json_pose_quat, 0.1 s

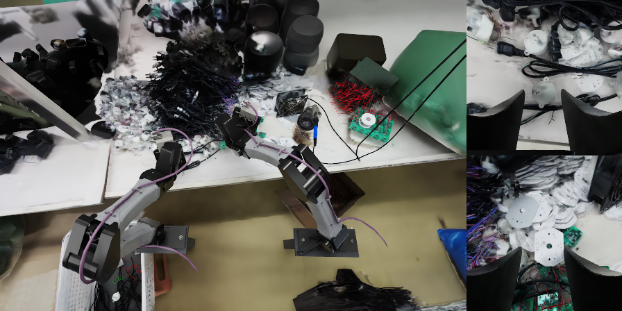R 474 -21 64, 88 -34 -32, -39 -91 -10, 56. L 288 268 47, 70 18 -69, 26 -97 2, 49. Camera -31 16 920, 37 2 -93, 2 -100 -2
{"right": {"position": [0.474, -0.021, 0.064], "rotation": [0.076, 0.790, -0.193, 0.577], "gripper": 0.056}, "left": {"position": [0.288, 0.268, 0.047], "rotation": [0.044, -0.911, -0.124, -0.390], "gripper": 0.049}}

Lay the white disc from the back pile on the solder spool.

{"right": {"position": [0.469, -0.027, 0.040], "rotation": [0.088, 0.806, -0.171, 0.560]}, "left": {"position": [0.289, 0.266, 0.036], "rotation": [0.050, -0.919, -0.117, -0.374]}}
